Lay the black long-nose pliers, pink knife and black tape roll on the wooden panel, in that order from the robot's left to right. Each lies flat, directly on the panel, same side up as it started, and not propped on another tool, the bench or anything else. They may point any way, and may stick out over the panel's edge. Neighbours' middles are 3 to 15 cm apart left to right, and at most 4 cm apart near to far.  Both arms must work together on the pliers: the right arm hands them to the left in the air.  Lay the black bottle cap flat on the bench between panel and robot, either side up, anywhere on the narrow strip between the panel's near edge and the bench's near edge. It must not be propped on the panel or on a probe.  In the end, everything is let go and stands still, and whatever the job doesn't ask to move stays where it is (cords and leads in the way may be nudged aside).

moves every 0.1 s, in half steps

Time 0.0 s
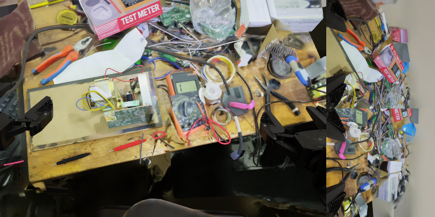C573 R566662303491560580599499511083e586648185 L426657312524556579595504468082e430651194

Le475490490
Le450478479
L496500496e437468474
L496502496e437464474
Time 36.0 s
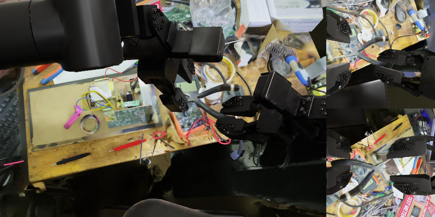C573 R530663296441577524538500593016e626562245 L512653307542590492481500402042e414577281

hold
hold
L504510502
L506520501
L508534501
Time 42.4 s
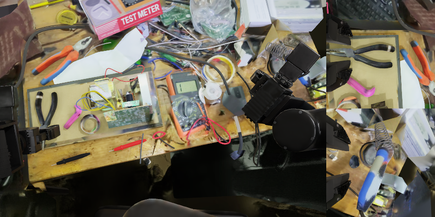C573 R576695328540580545574500433049e606592269 L417700297497592539599499510033e374587222

hold
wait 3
L500490500
L500480500
R503506506 L497458492500506500500
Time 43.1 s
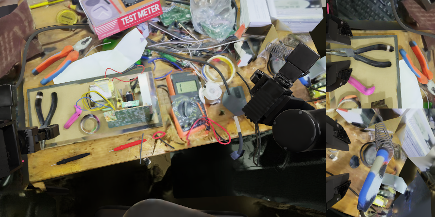C573 R576695328540580545574501433049e606592269 L417697297497592539600499509033e374586220

R507516509 L495440484500512500500
R513530513 L492418475500520500500
R516538517 L491406469500524500500
R515532515 L487412473500522502500
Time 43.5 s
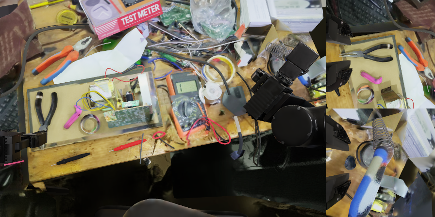C573 R578700331540580545575501433049e605594269 L415682290503593537600499494033e373581208

R511526511 L490424479500520502500
R507520507 L495448486500514500500
R504514504 L495466494502506500500
R502508500498502500495 L500484496
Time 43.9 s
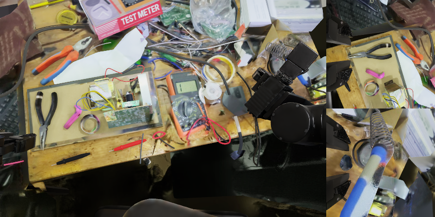C573 R580703333540580545574501433049e605596269 L414673287506593537599500486033e374578201

R500504498498502500495 L500494498
R498502498500500500495
R500504498500500500490
R500504498498500500490
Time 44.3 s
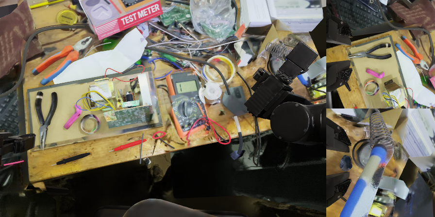C573 R580703333540580545574501433041e605596269 L414672287506593537599500486033e374578201

R500504496498500498490
R500502498500500500490
R500502500500500500490
R502502498500500500490
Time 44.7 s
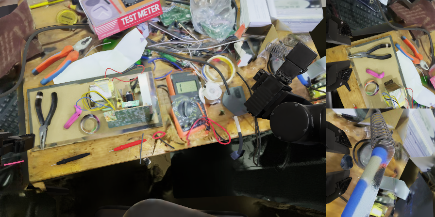C573 R580703333540580545574500433035e604596270 L414672287506593537599500486033e374578201

R500502498500500500495
R502502498498500500495
R495492490498500500495
R491480485500502500505
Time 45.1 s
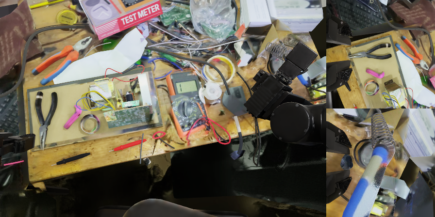C573 R579702332540580545574500433035e605595270 L414672287506593537599500486033e374578201

R478456476
R471440467
R471448473
R480466480
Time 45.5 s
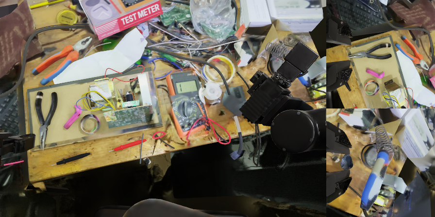C573 R574692327540580545574501433035e606591270 L414672287506593537599500486033e374578201

R493486489
R498496496
hold
hold
R495494488498498498500
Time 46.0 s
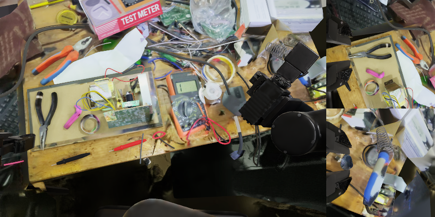C573 R573691326540580545574500433035e606590270 L414672287506593537599500486034e374578201

R488490477500496500500
R468480455500490500500
R455472432498486500500
R427470431498472500500
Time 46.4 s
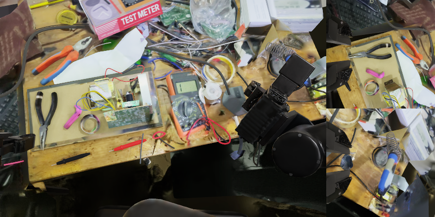C573 R566686317537580548579500439035e605587271 L414672287506593537599500486034e374578201

R411472434498460500500e461464530
R400476443498452500500e449460535
R399478455500450500500
R398482459500450500500
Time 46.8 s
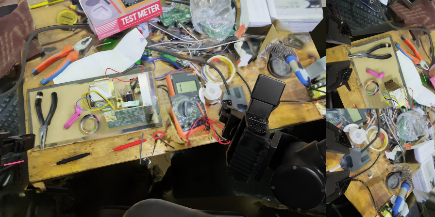C573 R546681306519580557595501468035e596581276 L414672287506593537599500486034e374578201

R396486460500448498500
R394490462500448498500
R392494462498448500500
R390498466498448500500
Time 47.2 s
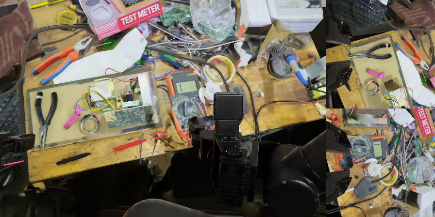C573 R526680299500580560600500501035e588578280 L414672287506593537599500486034e374578201

R391500468500450500500
R389502470502450500500
R389504470502450500500e467508509
R389504472502450500500e476514506
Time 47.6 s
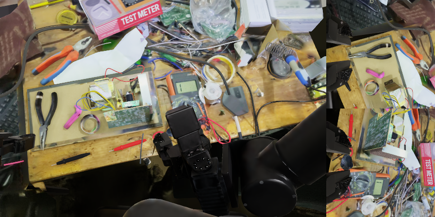C573 R501680291476580555591499541035e577576283 L414672287506593537599500486034e374578201

R389508470500450502500
R387510472500450502500
R389514476500450500500e460516506
R390518480502450500500e466530503
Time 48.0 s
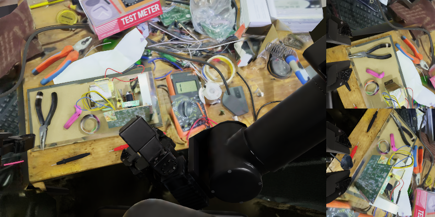C573 R479683285457580542570500572035e568578284 L414672287506593537599500486034e374578201

R390524480500452502500
R396536484500456502500
R403548493500462500500e451560497
R432562502500480498500e483600492
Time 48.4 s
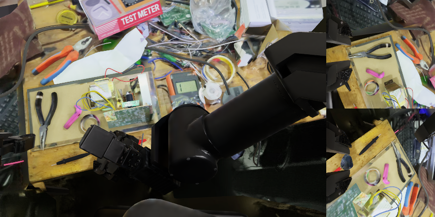C573 R459691282446580528545499589035e558586284 L414672287506593537599500486034e374578201

R453570510
R472558507
R482542504
R490526501e509550487
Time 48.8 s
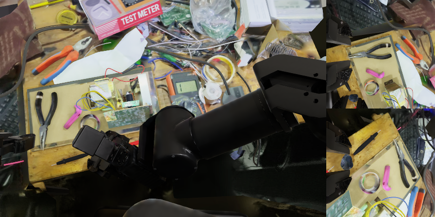C573 R454701284446580527544499590035e557601282 L414672287506593537599500486034e374578201

R496520496e515544487
R500510498498500502514
R500502500500500502511
R500500500500500500509
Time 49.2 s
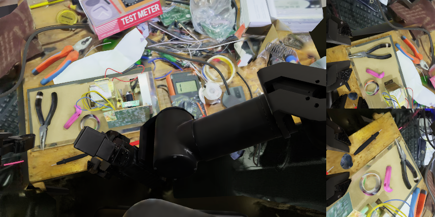C573 R454703284446580527544500590042e559605280 L414672287506593537599500486034e374578201

hold
hold
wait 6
R500486500
R502472498
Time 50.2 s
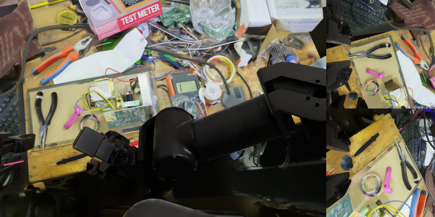C573 R453702283446580526544500590045e560605281 L414672287506593537599500486034e374578201

R521442492e543490504
R541420482e565484504
R546410474
R545408468
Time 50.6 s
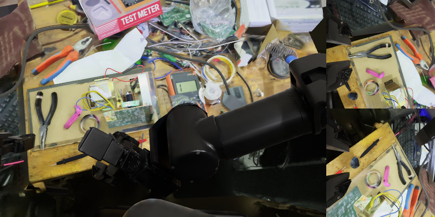C573 R462687279447580526545500589045e570601281 L414672287506593537599500486034e374578201

R536432481
R521456486e532492497
R509480493e516504497
R502492498
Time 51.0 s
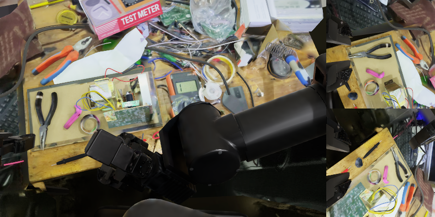C573 R466679277446580527544500590045e576598281 L414672287506593537599500486034e374578201

hold
hold
hold
hold
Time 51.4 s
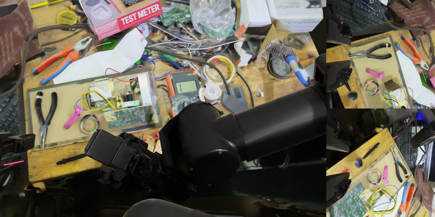C573 R465679277446580527544500590045e576598281 L414672287506593537599500486034e374578201

hold
hold
hold
hold
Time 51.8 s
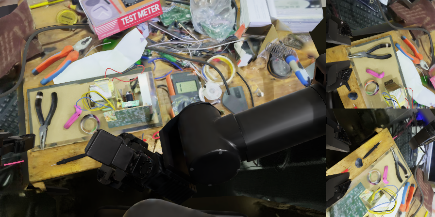C573 R466679277446580527544500590045e576598281 L414672287506593537599500486034e374578201

hold
hold
hold
hold
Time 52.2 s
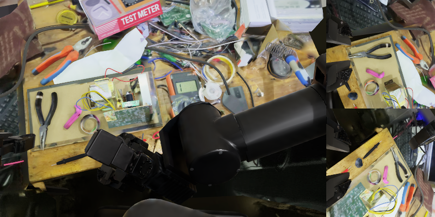C573 R466679277446580527544500590045e576598281 L414672287506593537599500486034e374578201

done
